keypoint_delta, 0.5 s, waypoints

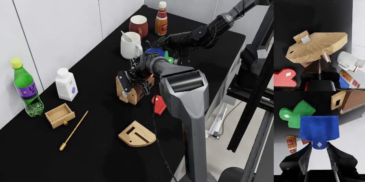R 93 663 904, -66 53 54, -73 -28 -62, 43. L -8 736 762, -25 84 48, -40 -54 74, 0. Camera 787, 0 72 70, 100 0 0

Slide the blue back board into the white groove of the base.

R489505492468477483532506535 L503512498502505493502504493
